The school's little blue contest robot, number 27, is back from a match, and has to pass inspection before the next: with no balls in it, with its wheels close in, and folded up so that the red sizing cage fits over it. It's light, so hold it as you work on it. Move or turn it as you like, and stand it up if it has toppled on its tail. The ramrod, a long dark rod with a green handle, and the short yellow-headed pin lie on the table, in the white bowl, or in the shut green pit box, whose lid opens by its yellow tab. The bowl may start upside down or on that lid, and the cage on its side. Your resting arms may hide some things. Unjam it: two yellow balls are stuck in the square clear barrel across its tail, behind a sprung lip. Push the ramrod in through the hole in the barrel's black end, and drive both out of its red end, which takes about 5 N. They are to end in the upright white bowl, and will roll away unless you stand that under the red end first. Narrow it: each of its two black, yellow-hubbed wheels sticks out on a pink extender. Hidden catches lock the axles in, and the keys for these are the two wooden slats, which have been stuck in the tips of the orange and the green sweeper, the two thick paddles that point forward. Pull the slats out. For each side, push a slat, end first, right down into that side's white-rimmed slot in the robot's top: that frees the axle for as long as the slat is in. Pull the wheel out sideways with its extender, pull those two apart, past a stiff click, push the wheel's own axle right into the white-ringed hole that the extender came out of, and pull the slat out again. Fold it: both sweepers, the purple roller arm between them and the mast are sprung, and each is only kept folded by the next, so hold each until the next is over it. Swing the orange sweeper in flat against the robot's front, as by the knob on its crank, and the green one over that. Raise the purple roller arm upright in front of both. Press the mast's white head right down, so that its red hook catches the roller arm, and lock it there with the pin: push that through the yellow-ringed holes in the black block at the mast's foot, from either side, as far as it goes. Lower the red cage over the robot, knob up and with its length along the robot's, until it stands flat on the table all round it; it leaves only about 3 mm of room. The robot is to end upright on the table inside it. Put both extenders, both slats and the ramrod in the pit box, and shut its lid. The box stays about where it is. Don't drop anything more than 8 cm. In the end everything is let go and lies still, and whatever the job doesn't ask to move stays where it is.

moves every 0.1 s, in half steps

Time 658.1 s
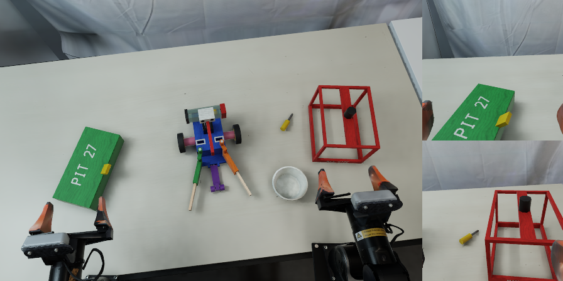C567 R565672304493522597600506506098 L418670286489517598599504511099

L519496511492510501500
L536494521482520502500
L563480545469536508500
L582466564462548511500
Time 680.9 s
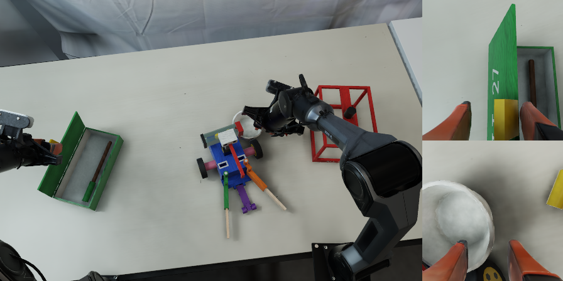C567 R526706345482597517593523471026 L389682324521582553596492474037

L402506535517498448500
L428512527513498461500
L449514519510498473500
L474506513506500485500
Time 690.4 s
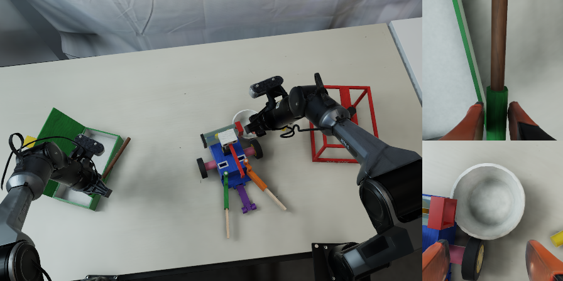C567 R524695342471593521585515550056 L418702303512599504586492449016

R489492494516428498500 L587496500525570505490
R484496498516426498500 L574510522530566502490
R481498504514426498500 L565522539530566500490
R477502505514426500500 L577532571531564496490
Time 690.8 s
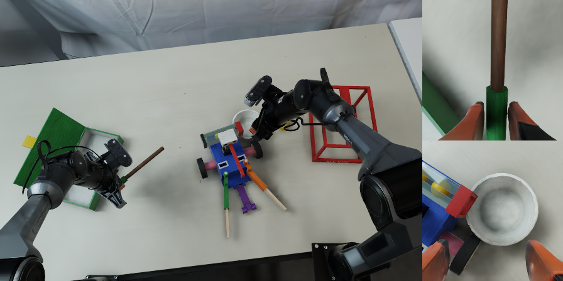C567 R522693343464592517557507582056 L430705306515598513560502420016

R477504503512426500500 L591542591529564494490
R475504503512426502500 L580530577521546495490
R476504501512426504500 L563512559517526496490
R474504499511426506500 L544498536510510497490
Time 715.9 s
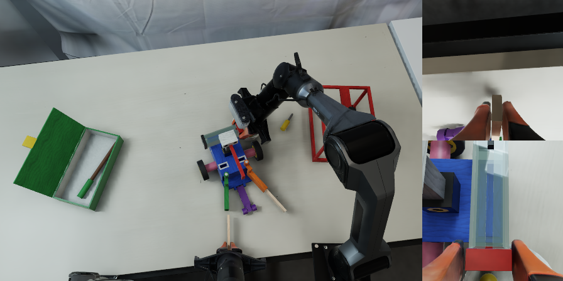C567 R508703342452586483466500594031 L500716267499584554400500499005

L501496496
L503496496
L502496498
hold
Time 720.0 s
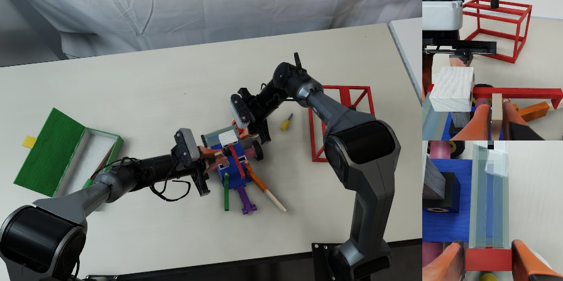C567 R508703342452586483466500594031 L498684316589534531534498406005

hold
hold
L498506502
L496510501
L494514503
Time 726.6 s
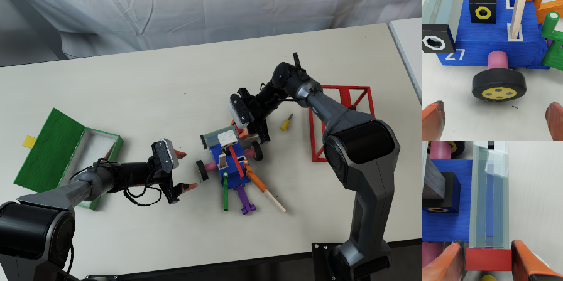C567 R508703342452586483466500594031 L475706314572565526535499406080

L522520505502502498500
L537530513
L546532520
L541526522
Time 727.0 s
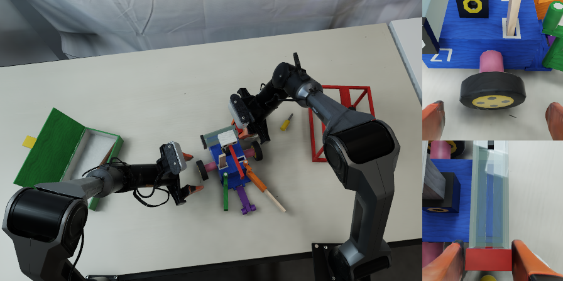C567 R508703342452586483466500594031 L480712314573564524534498406080

L531520522
L518510519
L510502515
L504498513
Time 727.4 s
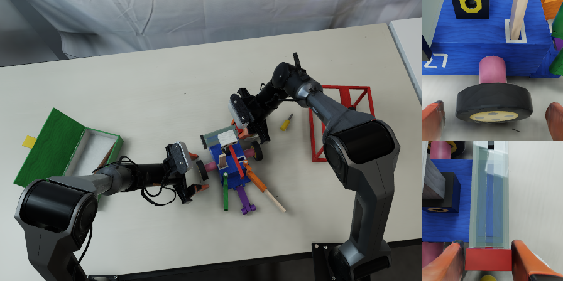C567 R508703342452586483466500594031 L482714316573564525534498406080

L503496510
L503496510
L503496510
L503498508
L501498504
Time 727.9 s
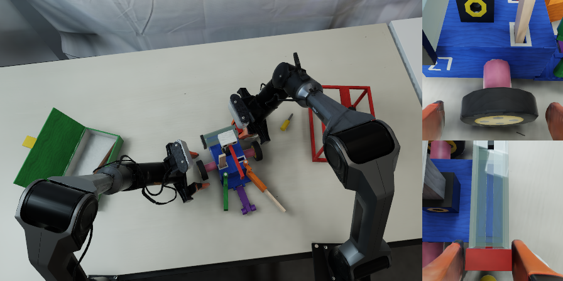C567 R508703342452586483466500594031 L483714317572564526535499406080

hold
hold
L500500500502500500460
L500500500502500500460
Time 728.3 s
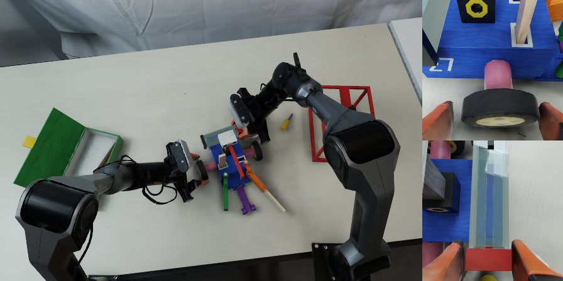C567 R508703342452586483466500594031 L483714317572564526535500406061

L500500500500502500460
L500500500500500500460
L500500500500500500460
L500500498500500500460
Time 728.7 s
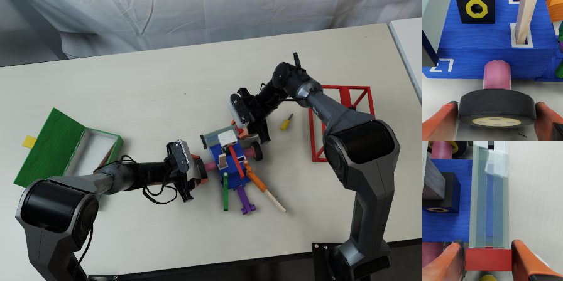C567 R508703342452586483466500594031 L483714317572564527535500406057

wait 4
L492500497
L487498494
L469498488
L454498480
L452498479
L462496483
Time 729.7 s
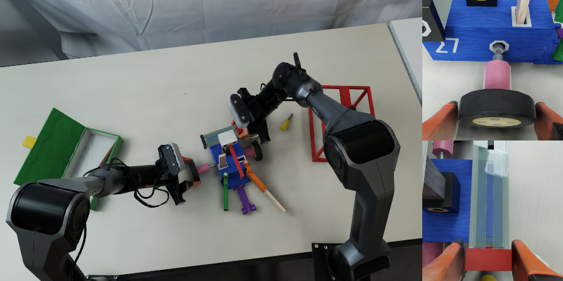C567 R508703342452586483466500594031 L477714315572564527536499407057

L478496487
L489496490
L497496492
L499496492
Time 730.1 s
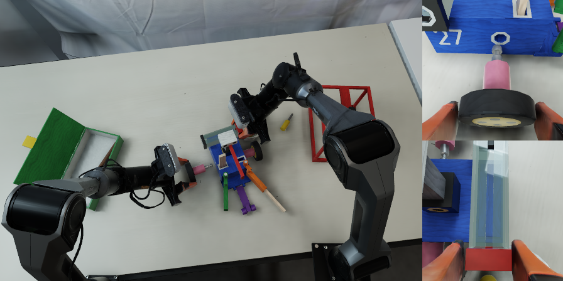C567 R508703342452586483466500594031 L475714315571564527536500407057

L499496492
L499496492
L499496494
L500496498
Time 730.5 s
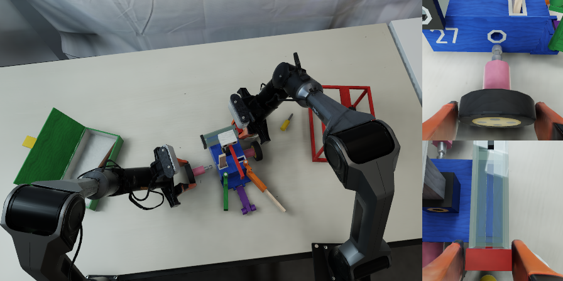C567 R508703342452586483466500594031 L475714314572564526535500406057

L500496500
L502496500
hold
hold
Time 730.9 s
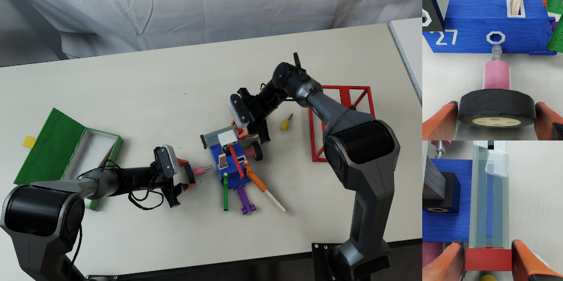C567 R508703342452586483466500594031 L475713314572564526534500406057

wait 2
R500500500500500500524 L492476501506500497490
R500500498500500500524 L482454500513498494490
R500500498498500500519 L472428498519496491490
R499498494 L468414496524496489490
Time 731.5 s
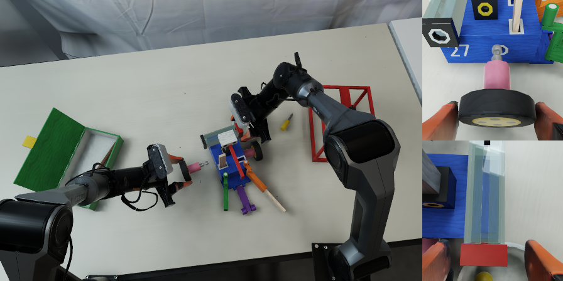C567 R508704343452586484465498594054 L472705314574559533536506407057

R508478497500504498500 L472424496521496491490
R520458501506506499500 L478440497519496494490
R529442506510508499500 L486468498510498497490
R534434505512510502500 L494488499
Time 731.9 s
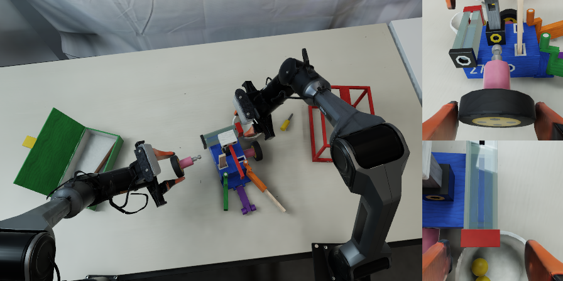C567 R511698345451587490468493594054 L468695314575552540539514409057

R516412500521512507500
R497392496529514512500
R464388485533508512491
R436394477531502510491
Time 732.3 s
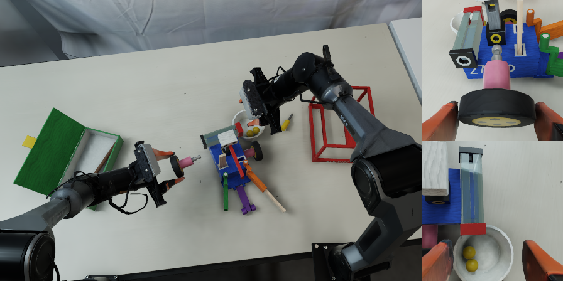C567 R511681345448585506473476593048 L468695313575552540538514409057

R401426452520490505495
R380454431510480499500
R376490415499480496500
R381514407491482493500
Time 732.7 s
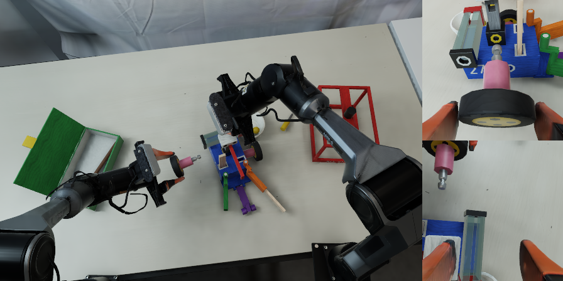C567 R492675333448585504461472588045 L468695313575552540538514409057

R401538408485490492500
R421552413479498491500
R451548431481506493500
R471544444480512495500
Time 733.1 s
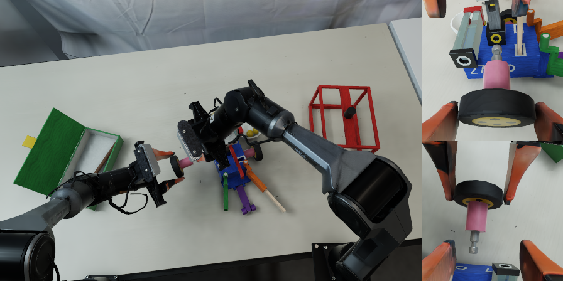C567 R480682319452587494457482589045 L468695313575552540539514409057

R486528468488510498500
R492514485494506499500
R493504493
R493502493
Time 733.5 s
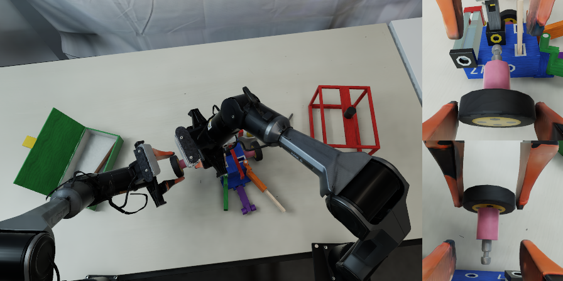C567 R479685317453588493459485590045 L468695313575552540539514409057

R493502493
R493500493
R495500495
R497502496
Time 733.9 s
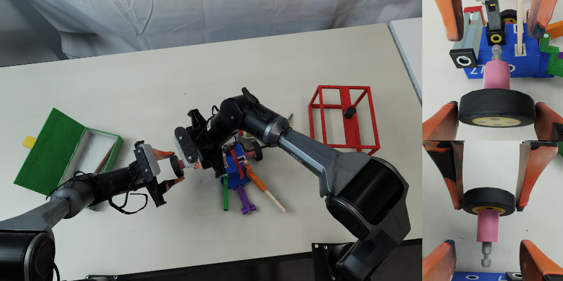C567 R479685317453588493460486591045 L468695313575552540539514409057

R498502498
hold
hold
hold
R494514499498502500500
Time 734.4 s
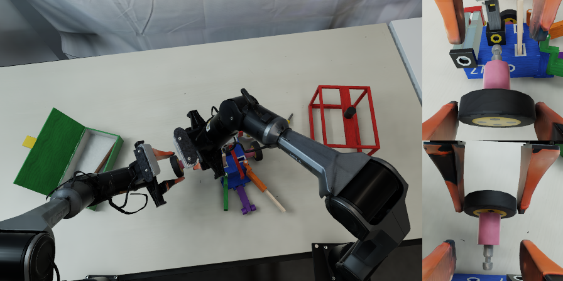C567 R478685317452588493460486591045 L468695313575552540539514409057

R488526498
R482542498500504500500
R476550497
R478542497502504500500
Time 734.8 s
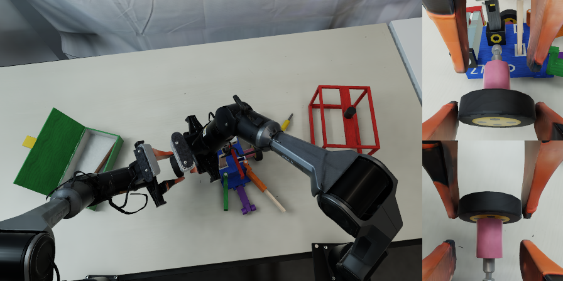C567 R476692316453588493463487592045 L468695313575552540539514409057

R482532500
R490516501
R496506501
hold
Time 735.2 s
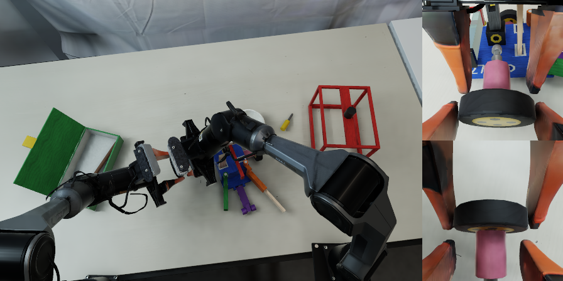C567 R474695316452588494463486592045 L468695313575552540539514409057

hold
R498498500502498500460
R498498500502498500460
R500500500500498500471
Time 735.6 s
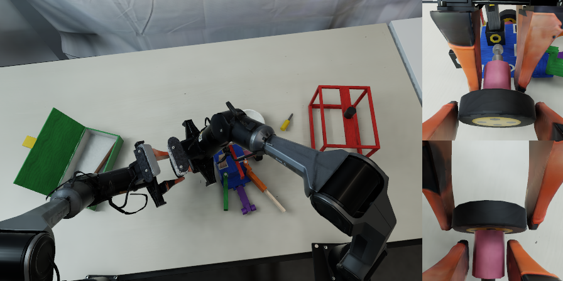C567 R474695316452588494463486592024 L468695313576552540538514409057

R500500500500500500477
R500500500500500500477
R500498500500500500477
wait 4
R504500503 L496502499
R509500505 L492506501498498502490
R511502510500502498490 L488508500
R515502512 L488510500497496504490
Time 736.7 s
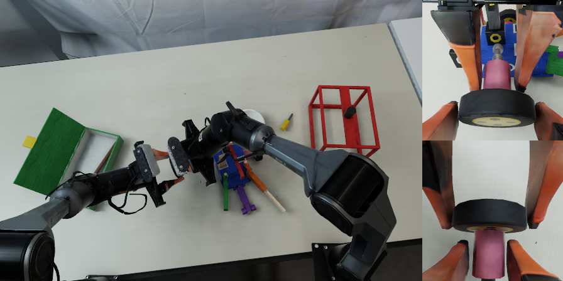C567 R474695316452588494463486592024 L468695313576552539538514409057

R518502515 L484514500497496506490
R522504517503502496490 L482516500495494505490
R525504522 L478518499495494507490
R531504522503504496490 L474520499495494507490
R533504523503504496490 L470520498495494507490
R534502521 L472518496497494508490
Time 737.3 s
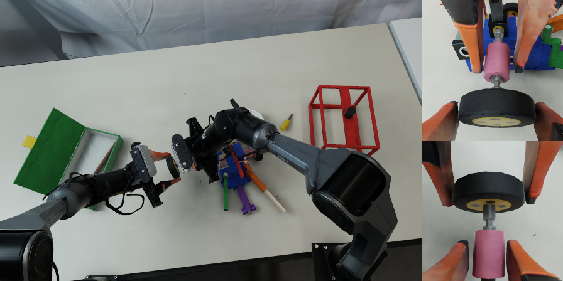C567 R477696318453588495465486593024 L465696313574554540540513409057

R522498513 L482512496
R511496506 L492508497
R507494505 L496504497
R508494503 L496504499
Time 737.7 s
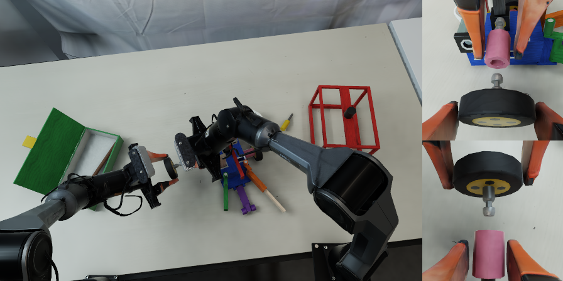C567 R478696319453588496465486593024 L464697313573555541541513410057

R508494503 L496504499
R507494505 L496502497
R505496505 L498502498
R504498503
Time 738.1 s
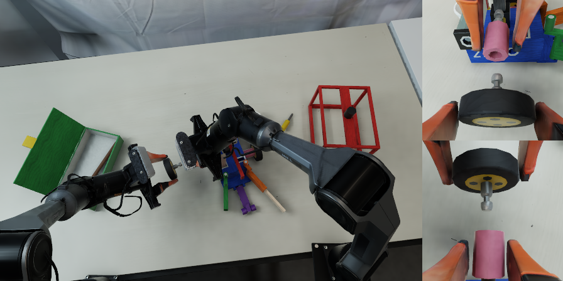C567 R479696319453588496465485593024 L464698313572556541541513410057

hold
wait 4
R511494475498498498490 L510514497490502499490
R525490453498496498490 L519530492482504498490
R544484411497490496490 L518542488476502497490
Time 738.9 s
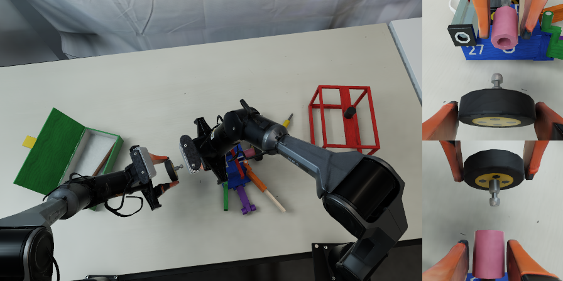C567 R482694315454589496464486592024 L465700312573557537540509409057

R556480380497486494490 L514546488475500495490
R561480361499484496490 L507532493480498495490
R562482357501484496490 L506520499488498496490
R556484356504486503490 L515514510494500499490
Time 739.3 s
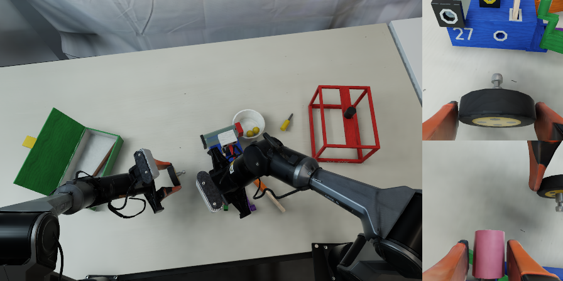C567 R493690292457590491455487588024 L465705310573560532540500409057

R550484355505486509490 L522516517
R524476368508488519490 L558526534497504504490
R498466383506490527490 L589534546499508506490
R451452399501492534490 L589532542499508506490
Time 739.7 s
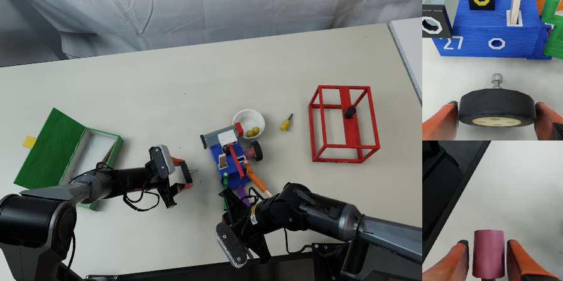C567 R498686269450586490448479583024 L475710314573563528535501406057

R415442410497492540490 L575526530499504504490
R382456430490494531490 L542516518
R364470447485496520490 L520508513
R360516473483494504490 L509502509
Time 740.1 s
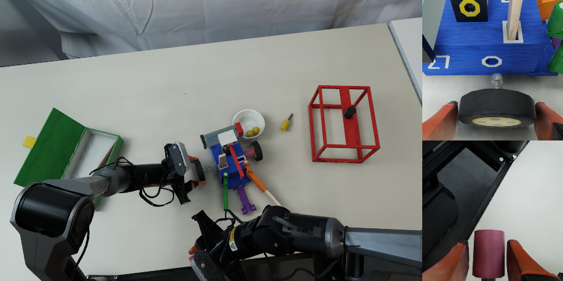C567 R480681258439578483446476581024 L481713315572564526533501406057

R364552490483492494490 L505502509
R386592509480490485490 L505502509
R404614521479488479490 L505500509
R431626533475486478490 L503500506
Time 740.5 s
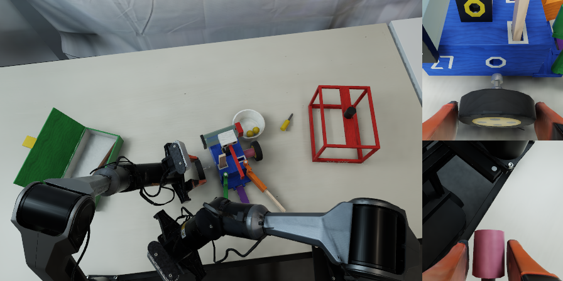C567 R462696260448580472441489580024 L482713316572564527534501406057

R449630535472486480490 L503500504
R470604524480490487490
R483580510489494494490
R490552497494498499490
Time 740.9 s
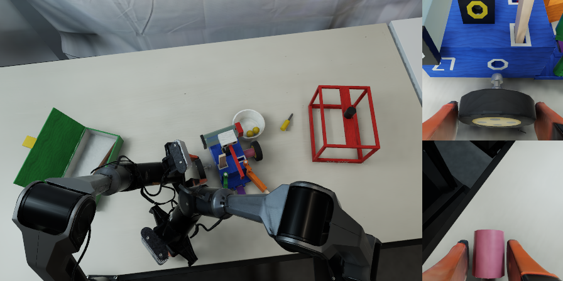C567 R458714264456581462436502577024 L482713317572564527534501406057

R491538495
R490522499
R494514499
R496508499
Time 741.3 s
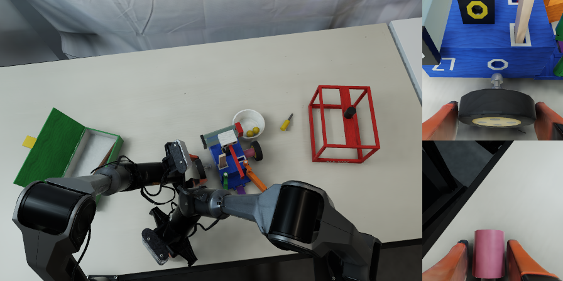C567 R458717264456581461436502577024 L482713317572564527534501406057

R496508499
R496508497
R496508497
R498506498
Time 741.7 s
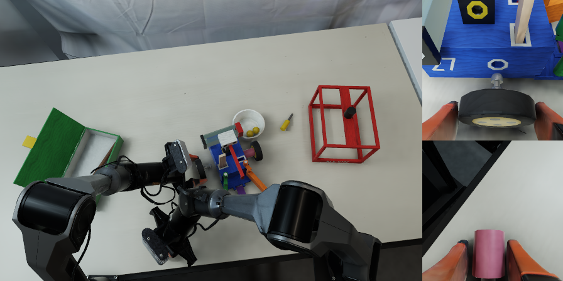C567 R457718264456581461436502577024 L482713317572564527534501406057

R498502498
hold
hold
R500500498500498500514
R500500498500500500513
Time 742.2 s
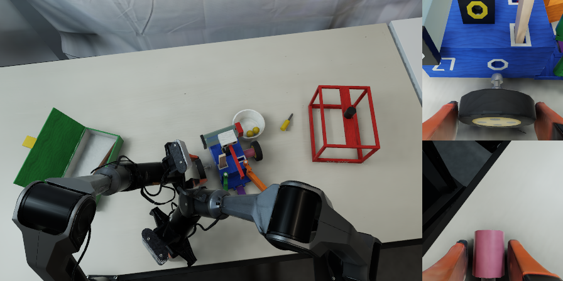C567 R457718264456581461436502577030 L482713317572564527534501406057

R500500500500500500510
hold
hold
hold
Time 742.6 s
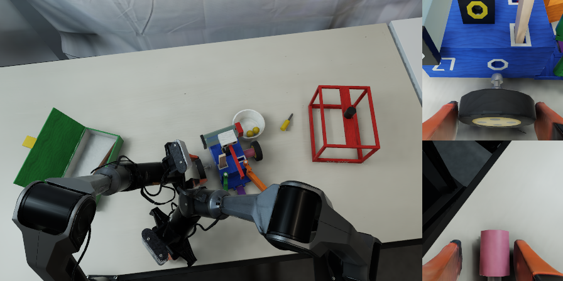C567 R457718264456581461436502577035 L482713317572564527534501406057

R511480510
R522462519
R536440517500496500500
R545426510498492500500
